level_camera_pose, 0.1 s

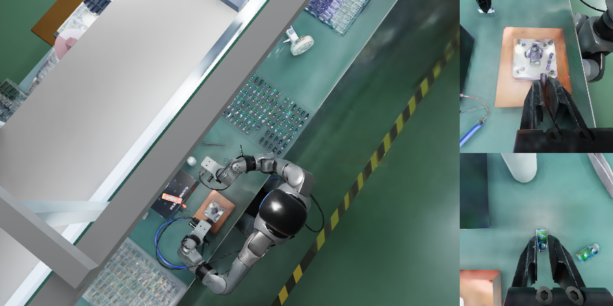R -74 1441 147, -36 90 24, 60 3 80, 13. L -89 1411 -76, 46 68 57, 80 -5 -59, 8. Camera 1460, 0 99 15, 100 0 0
R481860287464590524560503580013 L478853231546568557580495441008

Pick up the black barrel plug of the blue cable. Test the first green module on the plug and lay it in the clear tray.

R479855285453587516556515582000 L476847232539561569589493455000
